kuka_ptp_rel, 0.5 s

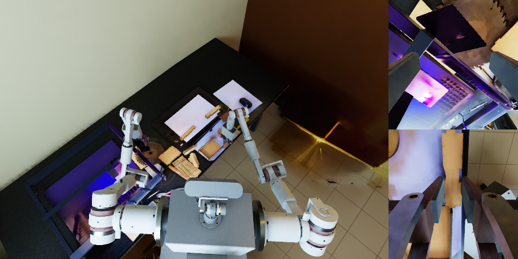R joints 149 -99 -107 -52 10 111 62, 567 -117 21, 0 -1 -100, -66 -75 1, 20. L joints -120 -88 101 -114 -13 143 -20, 467 403 145, -1 -1 -100, 2 -100 1, 78. Camera -158 36 1361, 52 4 -85, 5 -100 -1

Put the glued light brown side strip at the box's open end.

R: PTP_REL {A1 1.23, A2 -0.72, A3 0.18, A4 -0.75, A5 0.00, A6 2.03, A7 0.66}
R: GRIP(10.3)
